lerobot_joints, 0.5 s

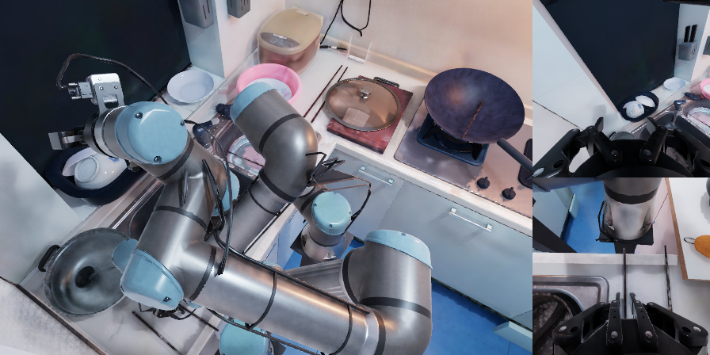R joints -21 -109 -113 -55 106 64, 235 219 225, -30 -3 -95, -7 100 0, 22. L joints -69 -52 -98 -69 70 -138, 393 127 813, 81 -6 -59, -33 -87 -36, 88. Camera -127 299 1315, 32 -46 -83, -82 -57 0
{"right_j1.pos": -21.4, "right_j2.pos": -109.2, "right_j3.pos": -113.5, "right_j4.pos": -55.3, "right_j5.pos": 105.8, "right_j6.pos": 63.7, "right_grip.pos": 25, "left_j1.pos": -69.0, "left_j2.pos": -51.9, "left_j3.pos": -97.7, "left_j4.pos": -69.1, "left_j5.pos": 70.1, "left_j6.pos": -138.0, "left_grip.pos": 100}

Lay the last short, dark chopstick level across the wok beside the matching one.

{"right_j1.pos": -21.2, "right_j2.pos": -109.8, "right_j3.pos": -113.7, "right_j4.pos": -54.7, "right_j5.pos": 106.5, "right_j6.pos": 63.7, "right_grip.pos": 25, "left_j1.pos": -69.0, "left_j2.pos": -51.9, "left_j3.pos": -97.7, "left_j4.pos": -69.1, "left_j5.pos": 70.1, "left_j6.pos": -138.0, "left_grip.pos": 100}
